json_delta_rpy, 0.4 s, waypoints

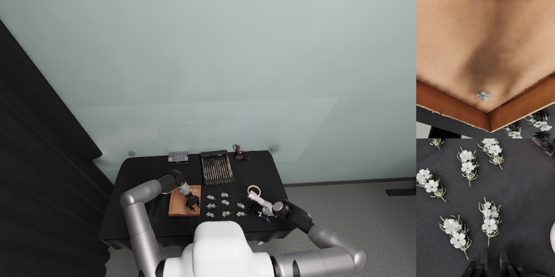R 365 -248 55, 37 49 -79, 80 -60 0, 15. L 370 105 85, -37 -34 -87, 68 -74 0, 30. Camera -63 29 1277, 65 -1 -76, -3 -100 -1

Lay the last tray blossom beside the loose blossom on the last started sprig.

{"right": {"position": {"x": -0.6, "y": 0.2, "z": -1.0}, "rotation": {"roll": 0.1, "pitch": 0.2, "yaw": -0.1}}, "left": {"position": {"x": 1.8, "y": 20.3, "z": -15.3}, "rotation": {"roll": 0.1, "pitch": 0.0, "yaw": 0.1}}}
